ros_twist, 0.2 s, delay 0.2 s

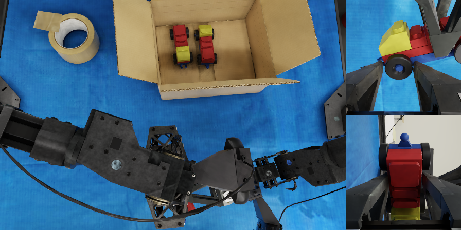R -171 -21 134, -29 96 -3, -1 3 100, 31. L -133 13 161, 1 -1 -100, -100 -9 -1, 27. Camera -135 11 681, 21 -2 -98, 1 -100 2

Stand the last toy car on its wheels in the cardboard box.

right_twist: {linear: {x: -0.005, y: -0.001, z: -0.001}, angular: {x: 0.00, y: 0.00, z: 0.00}}
right_gripper: {position: 0.020}
left_twist: {linear: {x: -0.004, y: -0.002, z: 0.012}, angular: {x: 0.00, y: 0.00, z: 0.00}}
left_gripper: {position: 0.043}
